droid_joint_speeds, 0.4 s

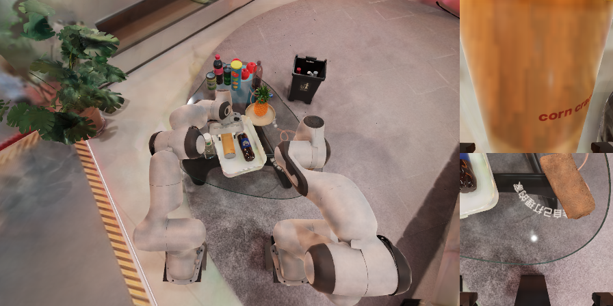R joints -1 -38 1 -160 -1 121 45, 321 -256 299, -3 -2 -100, -1 -100 2, 78. L joints 3 53 -23 -82 7 107 16, 597 55 64, -46 -8 -89, 16 -99 1, 77. Camera -172 32 1251, 49 0 -87, 1 -100 0

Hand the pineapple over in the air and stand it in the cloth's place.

[0.06, 0.36, -0.20, 0.32, 0.07, 0.08, -0.45, 0.00, 0.02, -0.16, -0.02, -0.04, -0.04, -0.08, 0.04, 0.00]
